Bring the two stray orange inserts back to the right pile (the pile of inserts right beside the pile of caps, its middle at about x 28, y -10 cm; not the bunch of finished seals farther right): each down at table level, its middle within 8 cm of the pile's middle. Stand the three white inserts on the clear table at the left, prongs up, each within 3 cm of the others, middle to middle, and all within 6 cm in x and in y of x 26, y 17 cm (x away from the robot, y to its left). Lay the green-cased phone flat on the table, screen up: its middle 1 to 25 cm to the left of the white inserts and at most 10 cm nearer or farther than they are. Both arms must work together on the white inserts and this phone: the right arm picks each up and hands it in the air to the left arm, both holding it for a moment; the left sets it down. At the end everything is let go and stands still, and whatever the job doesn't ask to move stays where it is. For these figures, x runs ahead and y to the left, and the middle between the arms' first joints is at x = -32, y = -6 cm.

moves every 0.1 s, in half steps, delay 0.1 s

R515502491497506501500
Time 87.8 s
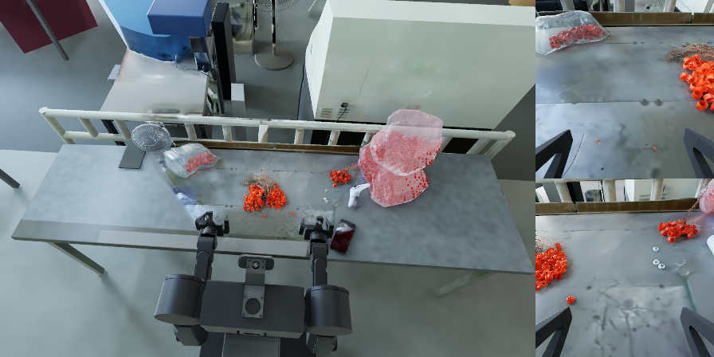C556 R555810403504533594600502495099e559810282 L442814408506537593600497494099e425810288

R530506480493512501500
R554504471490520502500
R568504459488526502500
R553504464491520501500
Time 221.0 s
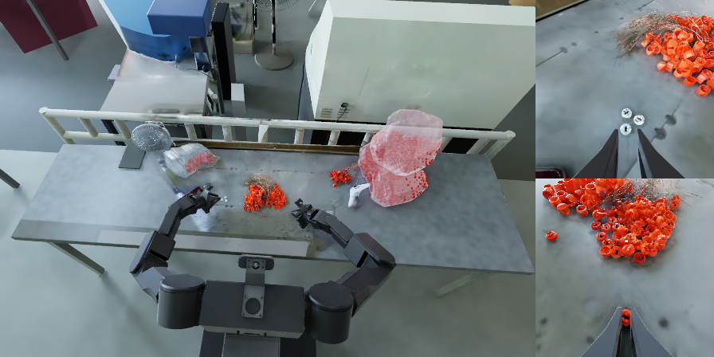C556 R531827419439561550563500578008e604763340 L441817432563555555567499425016e384777337

R499460502 L483474478
R495448531 L490480483
R493444562 L485490489
R502444581506504501493 L490496493
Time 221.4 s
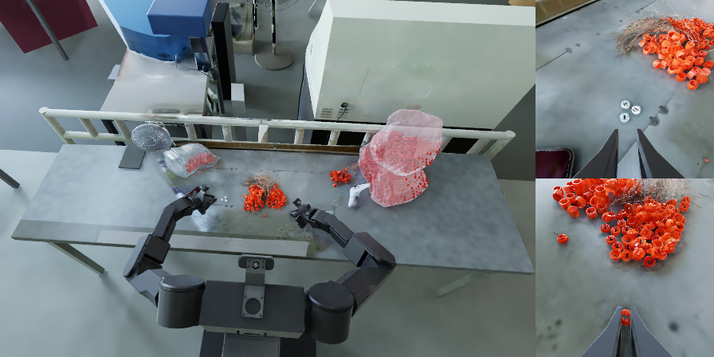C556 R529825419438563546561501579008e603763342 L439814430563555555566499425016e380775334

R495464587504506502493 L494496493
R492478584 L494496493
R499484589504506502493 L495496496
R506484568504506502493 L496498498
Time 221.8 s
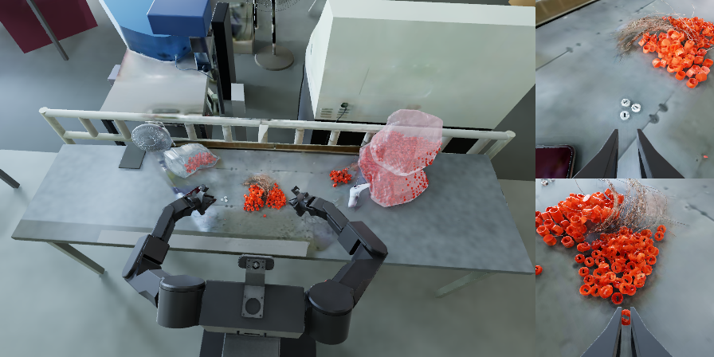C556 R527820432438563547561501579008e597760350 L438814429563555555566500425016e380775333

R512502549
R508516536
R505518535
R502508531
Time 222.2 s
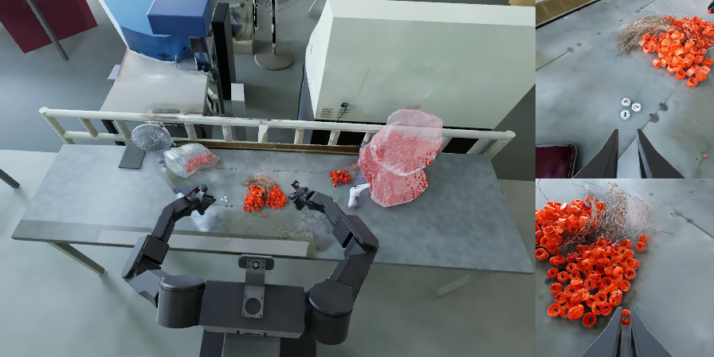C556 R527823439438562548562501578008e590760355 L438814429563555555566500425016e380775333

R504500530
R509496525
R505498518
R504500515
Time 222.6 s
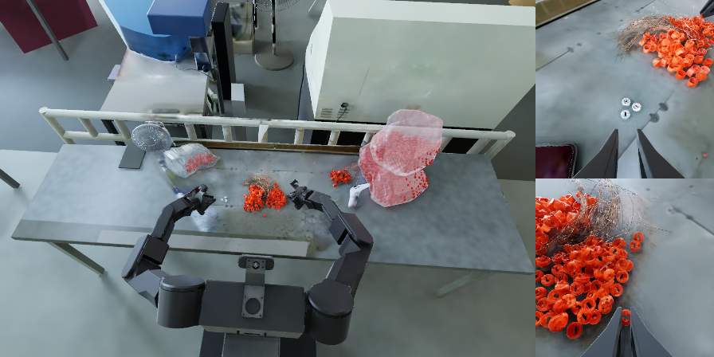C556 R527826442438562548563501578008e586760358 L438814429563555555566500425016e380775333

R503502512
R502504512
R502500510
R503500508
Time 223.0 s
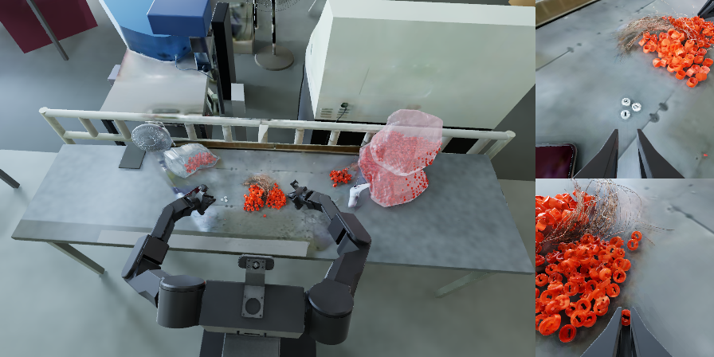C556 R527827443438561549563501578008e585760359 L438814429563555555566500425016e380775333

R504498506
R506498507
R506496507
R504498506
R504498506
R503498503
R504498502
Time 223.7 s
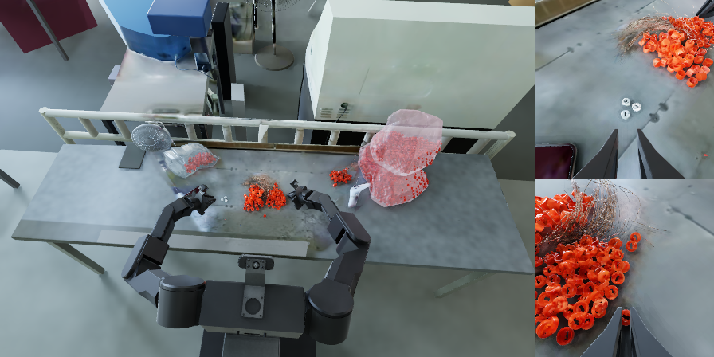C556 R527827443438561549563501578008e584760359 L438814429563555555566500425016e380775333

R502498501
hold
R502498501500500500516
R502498501501500498515
R502498501500500500513
hold
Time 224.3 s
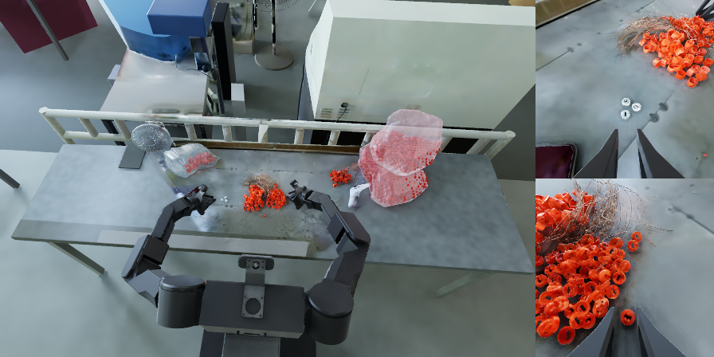C556 R527827443438561549562501578020e584760359 L438814429563555555566500425016e380775333

hold
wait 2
R504480495
R507462490
R485452470
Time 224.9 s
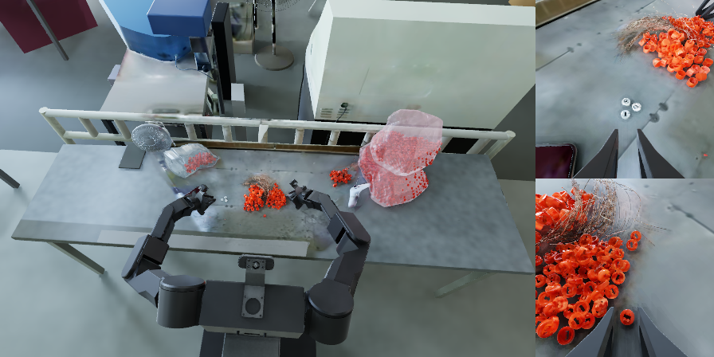C556 R527826443439563548562501578021e585760359 L438814429563555555566500425016e380775333

R467452455
R445458446504494506500
R427478438501492507500
R429484441501496507500
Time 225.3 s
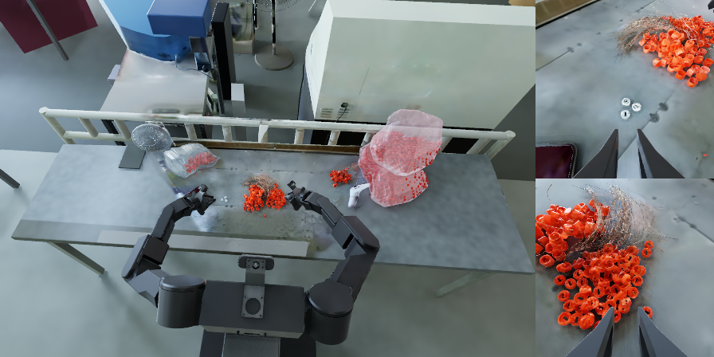C556 R523820437441563550563499577021e592760354 L438814429563555555566500425016e380775333

R433486443501496507500
R436488442500496504500
R439488445
R439488445502494505500e494536478
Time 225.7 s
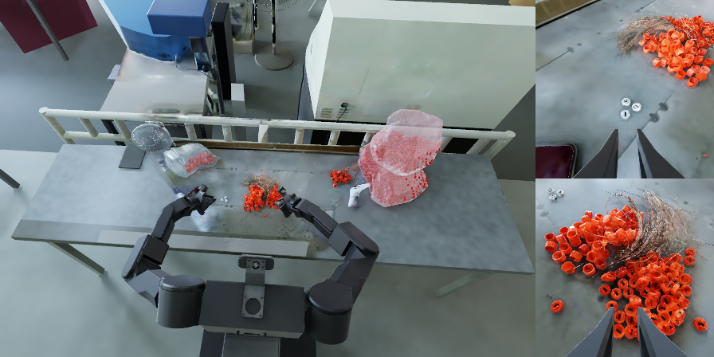C556 R512820427441563550564499577021e592765351 L438814429563555555566500425016e380775333

R450488459502494505500e493530482
R459492469501498507500
R455488474502498505500
R450490470501496507500
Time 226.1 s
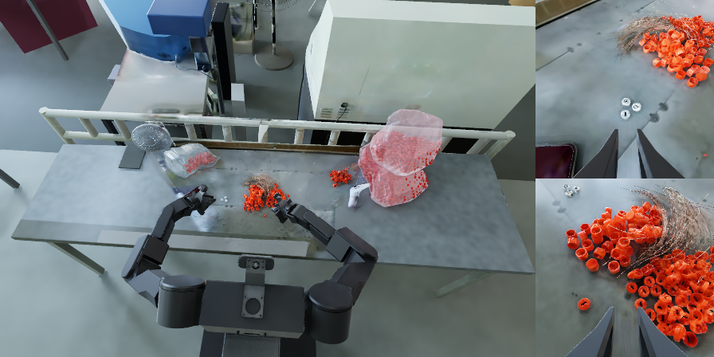C556 R507821421441564550564499577021e592769348 L438814429563555555566500425016e380775333

R452492471501494507500
R462494477500496504500
R469492482
R469496482502496505500
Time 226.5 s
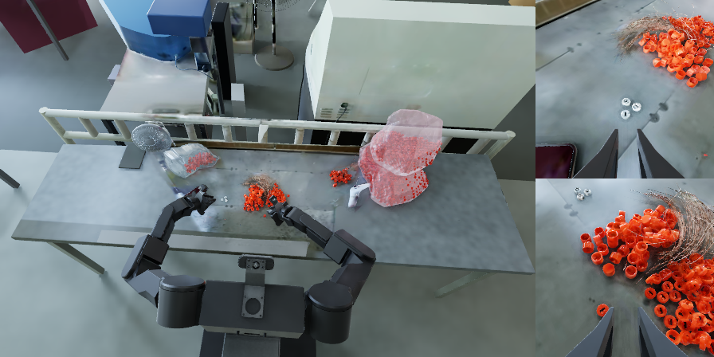C556 R503821418440563550564499577021e590771347 L438814429563555555566500425016e380775333

R471500481500496504500
R472506479
R471504481
R473502482
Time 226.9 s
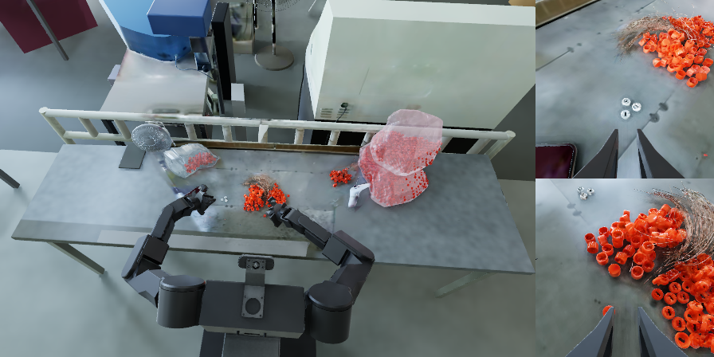C556 R501822417440563550564499577021e589772347 L438814429563555555566500425016e380775333

R476500485
R481496488
R481496489
R482496490
R482496490
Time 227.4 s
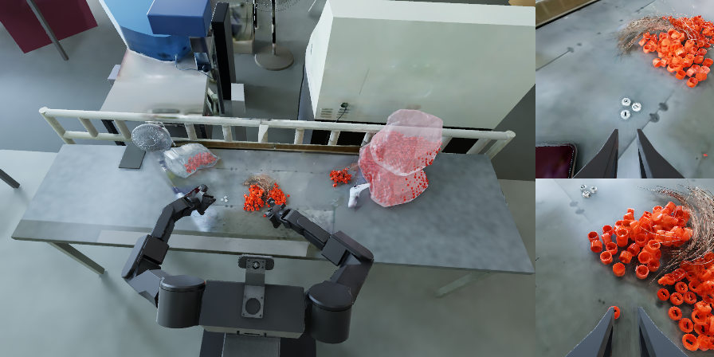C556 R500823417440563549563499577021e589773347 L438814429563555555566500425016e380775333

R485496489
R490496493
R494496498
hold
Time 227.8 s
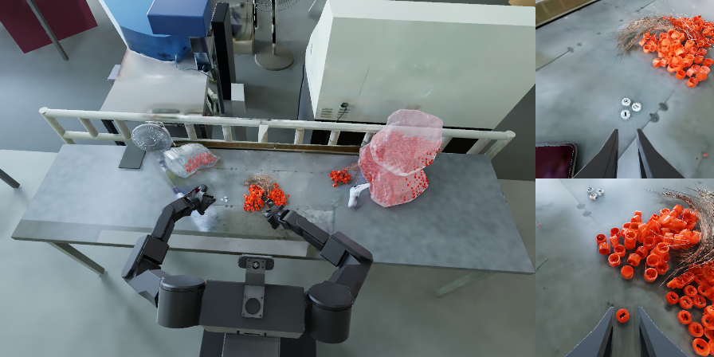C556 R498823415439562549562500578021e588774347 L438814429563555555566500425016e380775333

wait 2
R500506500
R498512499
R500514500
R500518500
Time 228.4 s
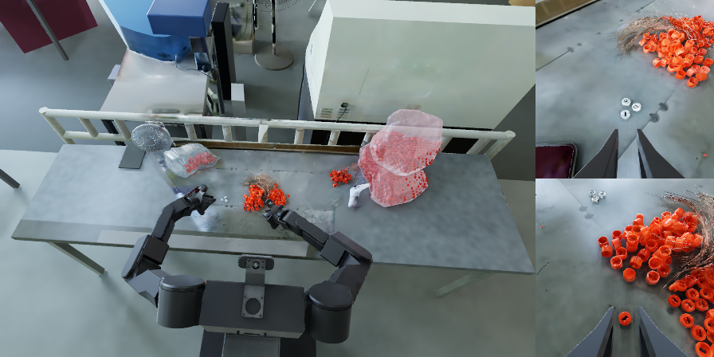C556 R497823415438561549562500579021e588774347 L438814429563555555566500425016e380775333

R506524502
R507530503
R509528499
R510524502
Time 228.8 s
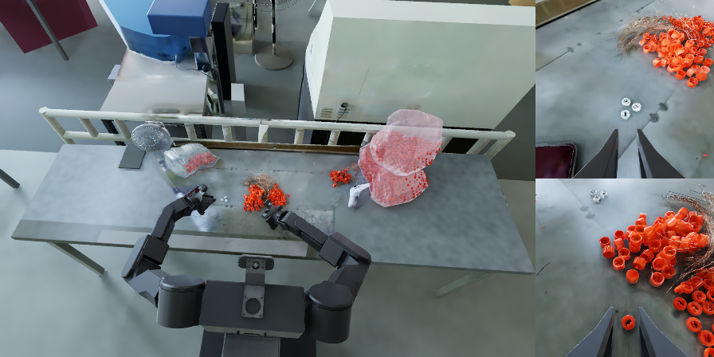C556 R496824415438561549562500579021e587775347 L438814429563555555566500425016e380775333

R509522504
R509520504
R508518501
R509516499
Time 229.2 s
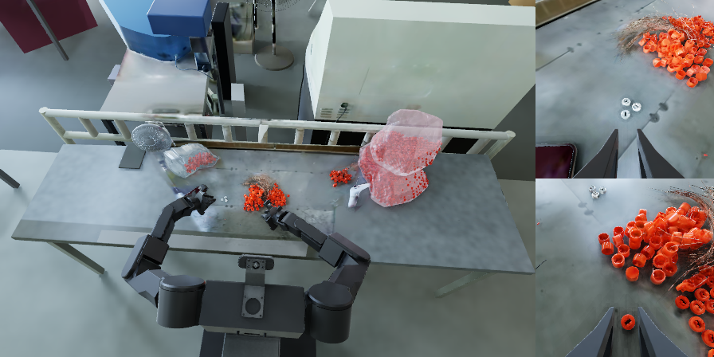C556 R496825415438561549562500578021e586775347 L438814429563555555566500425016e380775333

R508514501
R508514501
R508514501
R508512501
R504506500
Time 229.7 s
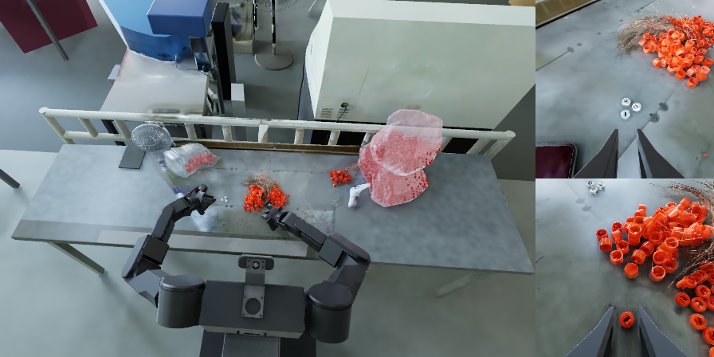C556 R497827415438562549562500578021e586775347 L438814429563555555566500425016e380775333

hold
hold
hold
R502502501500500500479
R502502501500500500479
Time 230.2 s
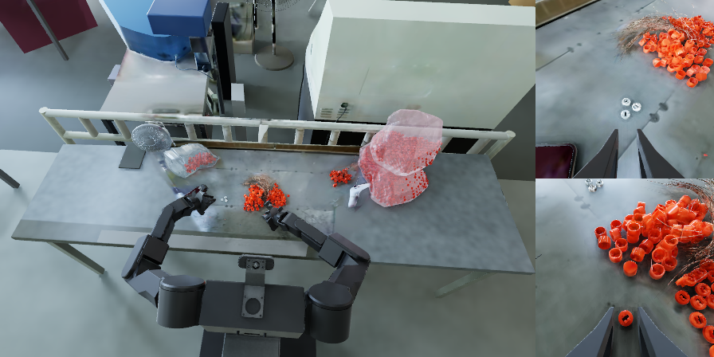C556 R497827415439562549563500578015e586775347 L438814429563555555566500425016e380775333

R502502501500500500491
R500500500500500500493
R502500501500500500493
R500500500500500500493
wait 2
R502478501
R504458502
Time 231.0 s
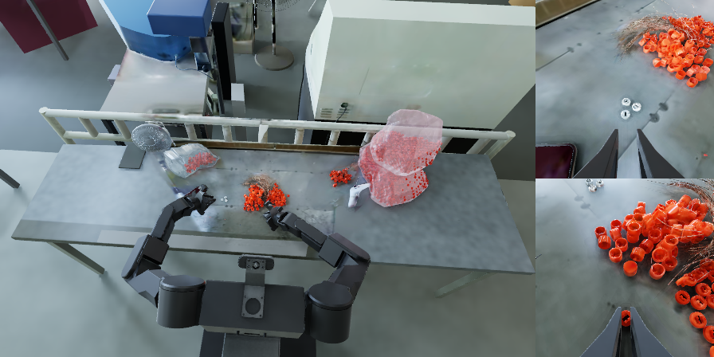C556 R497827415439562549562500578008e586775347 L438814429563555555566500425016e380775333

R524448521
R545444541505500504493
R573448564506506501493
R585466569505508498493
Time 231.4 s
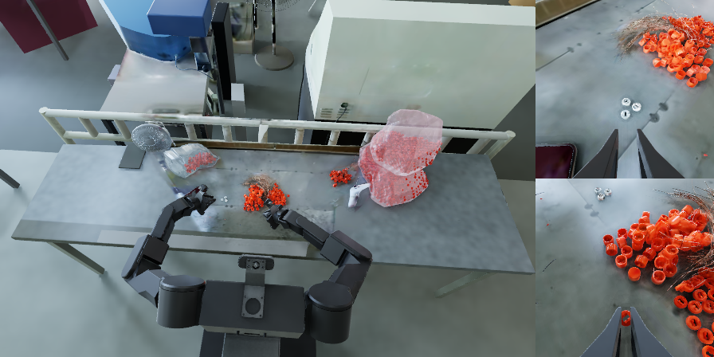C556 R499822416436562546560502580008e588772348 L438814429563555555566500425016e380775333

R583482564503506499493
R585488565503506499493
R570488554503508497493
R570486554503510497493
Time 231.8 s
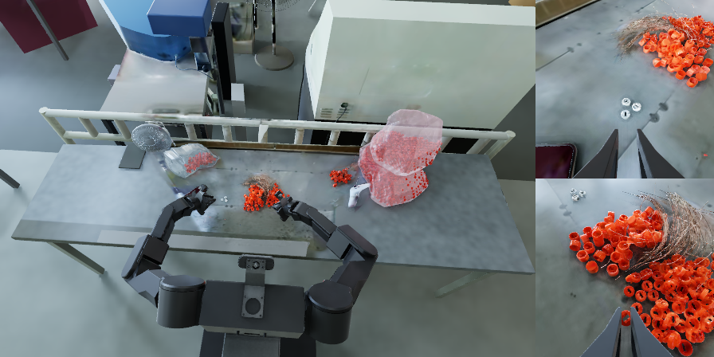C556 R510821425437562546560501580008e591767350 L438814429563555555566500425016e380775333

R568482553
R579482564502506501493
R571482557503508499493e508482508
R559498545503510499493e501494503
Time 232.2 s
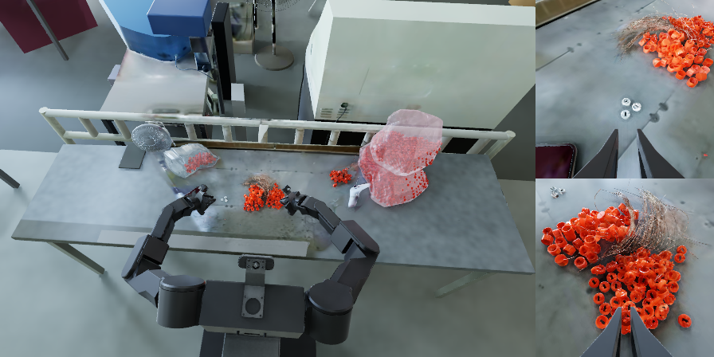C556 R519820432437562546560501580008e592763352 L438814429563555555566500425016e380775333

R540506533504506502493
R535518526
R525512524
R511504520
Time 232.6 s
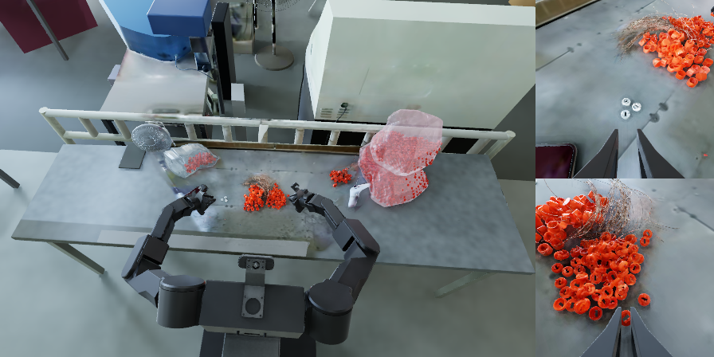C556 R528824437439562549563501578008e592763352 L438814429563555555566500425016e380775333

R504496517
R503498514
R498500510
R494504508
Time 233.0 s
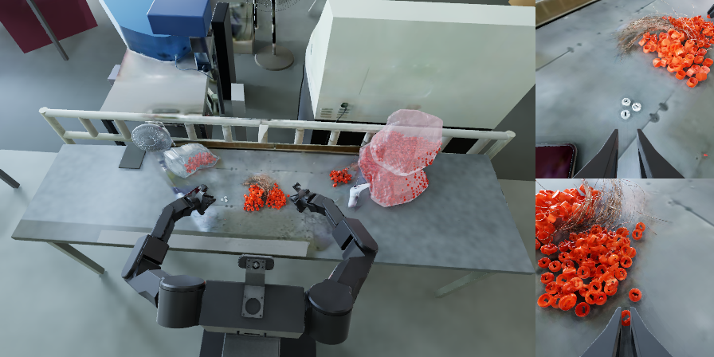C556 R530826438439562549563501577008e591763353 L438814429563555555566500425016e380775333

R492504508
R495504507
R498500506
hold
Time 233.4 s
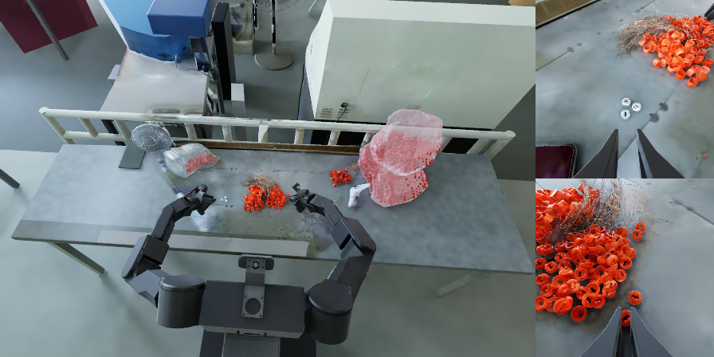C556 R529827439438561550563501578008e589763354 L438814429563555555566500425016e380775333

hold
hold
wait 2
R500500500501500498515
R500500500500500500515
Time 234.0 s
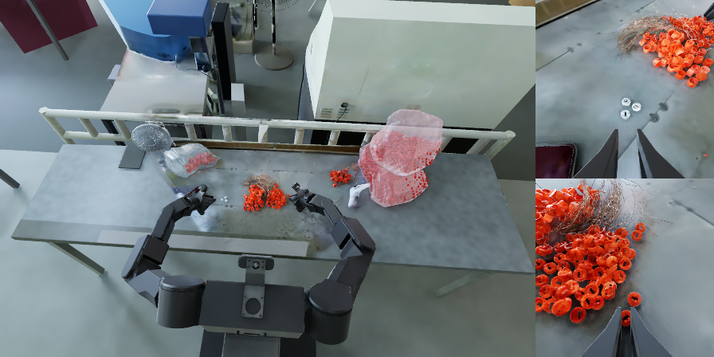C556 R529827439438561550563500578008e589763354 L438814429563555555566500425016e380775333

R498498499500498500513
R501498503
hold
hold
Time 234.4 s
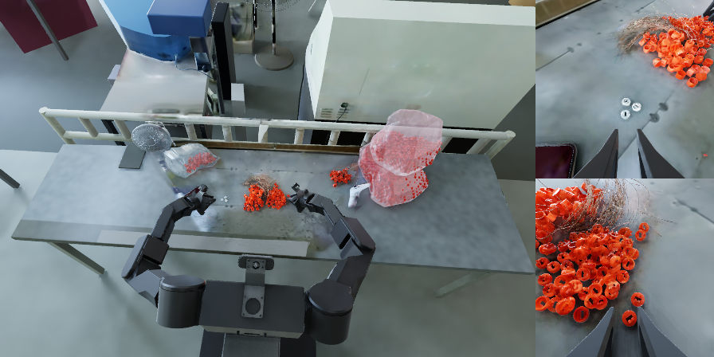C556 R528827439438561549562500579021e589763354 L438814429563555555566500425016e380775333

hold
R507478499
R511458494
R526434481
R546414470
R549426473505500504500
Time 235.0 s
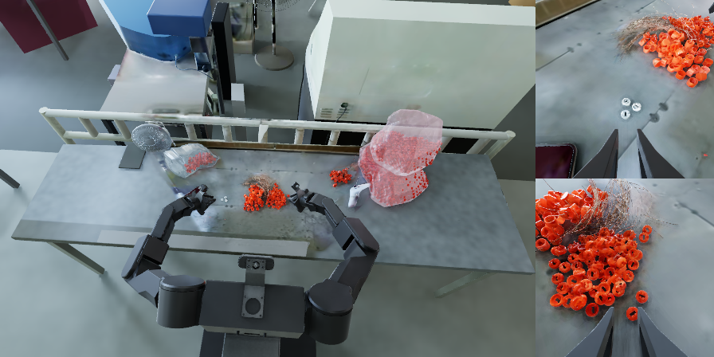C556 R530822436439564547562501579021e593762352 L438814429563555555566500425016e380775333

R531444479505500504500
R506468485
R494476489502496505500
R501488492
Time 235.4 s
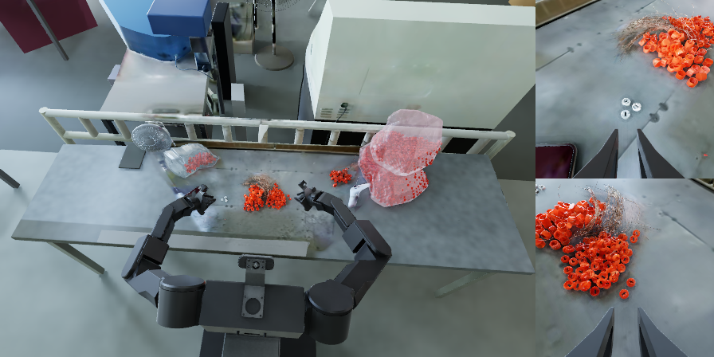C556 R535814434439563549562499578021e600758348 L438814429563555555566500425016e380775333

R506488496
R506488496
R506488496
R506492496
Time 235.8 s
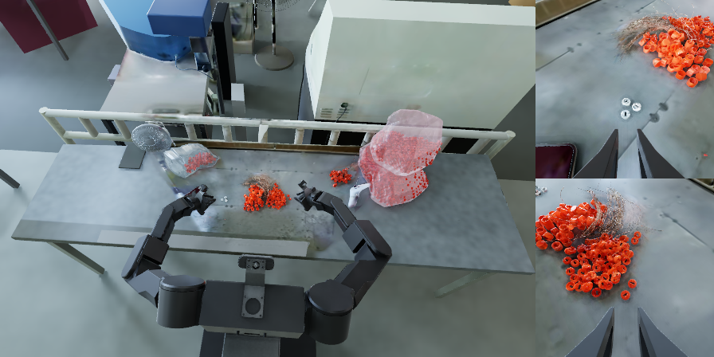C556 R535814434439562549562500578021e601758347 L438814429563555555566500425016e380775333

R503496497
hold
hold
hold
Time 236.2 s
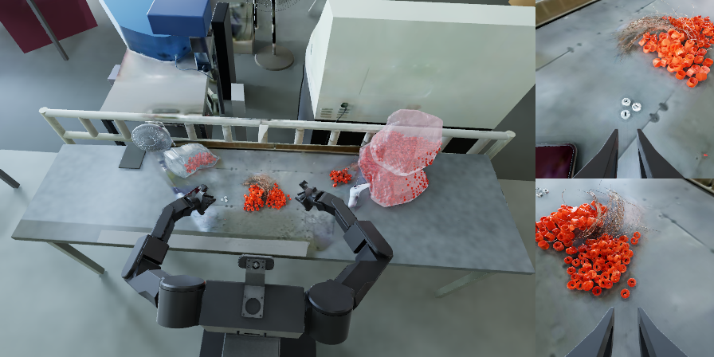C556 R536813433438562549562500578021e601758347 L438814429563555555566500425016e380775333

hold
hold
hold
hold
